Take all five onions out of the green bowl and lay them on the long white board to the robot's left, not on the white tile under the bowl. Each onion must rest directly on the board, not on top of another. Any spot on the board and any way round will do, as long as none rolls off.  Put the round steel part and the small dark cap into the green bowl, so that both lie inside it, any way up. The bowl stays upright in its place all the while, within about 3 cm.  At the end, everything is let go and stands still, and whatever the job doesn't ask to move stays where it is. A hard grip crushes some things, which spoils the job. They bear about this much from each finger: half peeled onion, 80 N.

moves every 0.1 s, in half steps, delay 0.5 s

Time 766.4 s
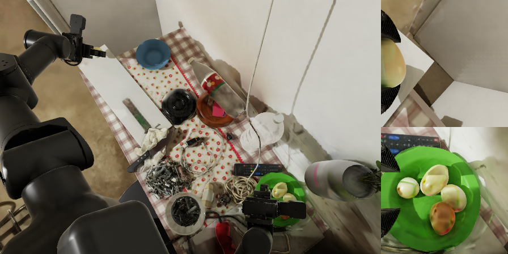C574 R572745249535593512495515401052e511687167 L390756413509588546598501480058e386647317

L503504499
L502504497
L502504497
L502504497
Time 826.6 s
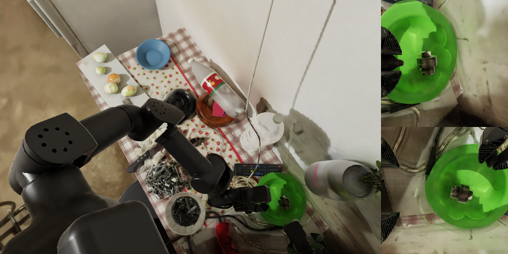C574 R597730213528594518585467542064e561621138 L573747245573568492503485401023e466670301

L512518501
L503506502
hold
hold
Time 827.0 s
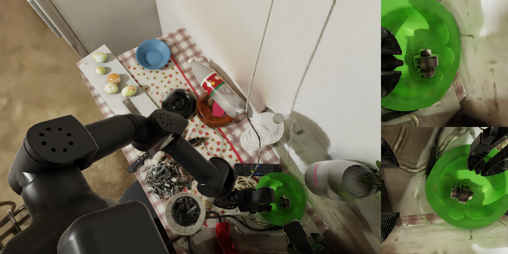C574 R597730213528594518585467542064e561621138 L578755244573568492503485401023e470672294

hold
L501500498500500500518
L501500498500500500518
L501500498500500500516
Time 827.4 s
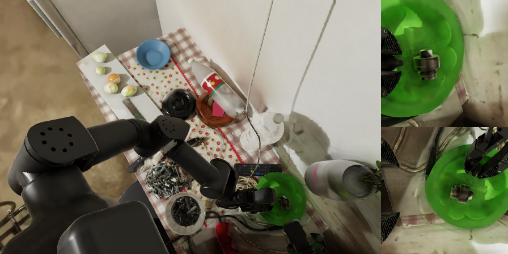C574 R597730213528594518585467542064e561621138 L580758244573568492503485401023e472672290

L500500500500500500507
hold
hold
hold
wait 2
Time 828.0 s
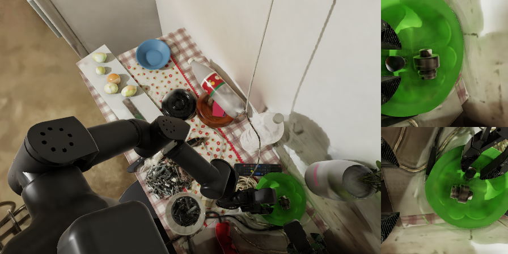C574 R597730213528594518585467542064e561621138 L580758244573568492503485401039e472672290

hold
L487484501
L476470503
L462448506
L452430507
L443420506
L436418506
L432422505e445492554
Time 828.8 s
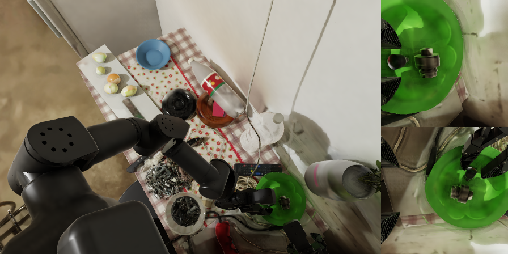C574 R597730213528594518585467542064e561621138 L579757244573568492503485401040e471672293

L431426507e443492546
L447446503
L465464503
L483484501
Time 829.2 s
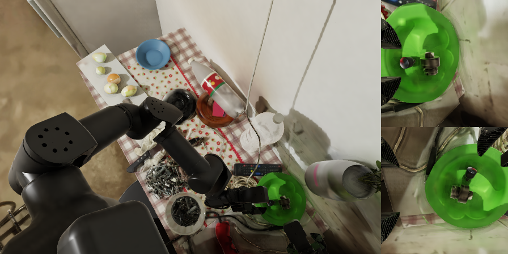C574 R597730213528594518585467542064e561621138 L568744245573568493504485401040e463670304

L493496503
hold
hold
hold
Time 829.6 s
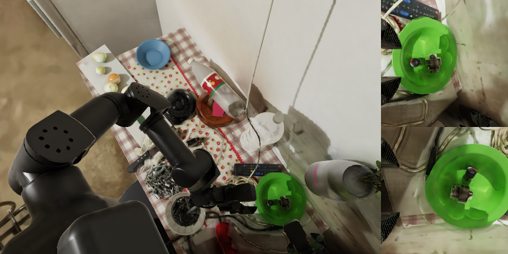C574 R597730213528594518585467542064e561621138 L556731246573568492503485401040e455668313

hold
hold
hold
hold
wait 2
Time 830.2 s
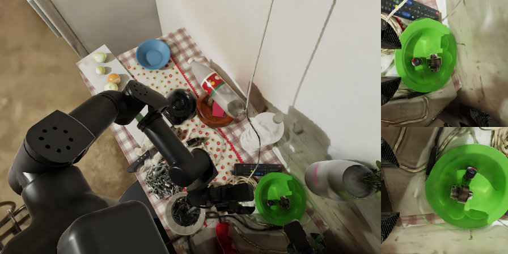C574 R597730213528594518585467542064e561621138 L555730246573568492503485401040e453668314

hold
hold
hold
hold
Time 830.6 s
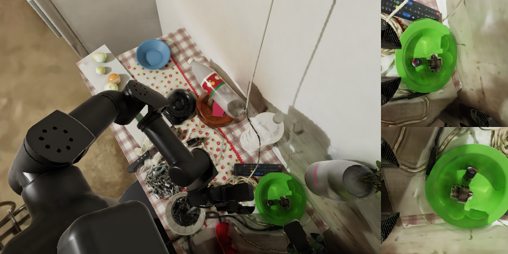C574 R597730213528594518585467542064e561621138 L555730247573568492503485401040e453668314

hold
hold
hold
hold
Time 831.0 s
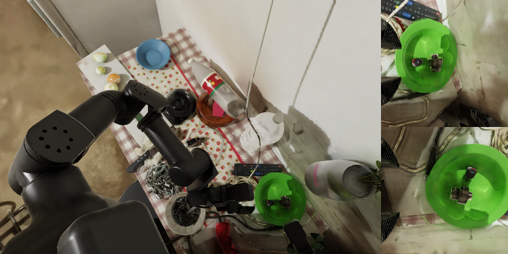C574 R597730213528594518585467542064e561621138 L555730247573568492503485401040e453668314

done
